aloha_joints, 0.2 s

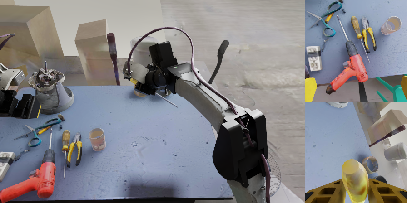R joints 32 130 129 -34 -11 -52, 519 49 252, 58 60 -56, 78 -22 58, 23. L joints 13 77 97 -83 7 11, 275 351 308, 45 -2 -89, 0 -100 2, 94. Camera -118 -51 709, 76 6 -65, 8 -100 0
[0.221, 1.350, 1.686, -1.455, 0.121, 0.187, 1.00, 0.554, 2.271, 2.259, -0.591, -0.200, -0.915, 0.24]

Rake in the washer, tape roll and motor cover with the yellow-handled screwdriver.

[0.221, 1.350, 1.686, -1.455, 0.121, 0.187, 1.00, 0.501, 2.202, 2.210, -0.380, -0.246, -0.770, 0.00]
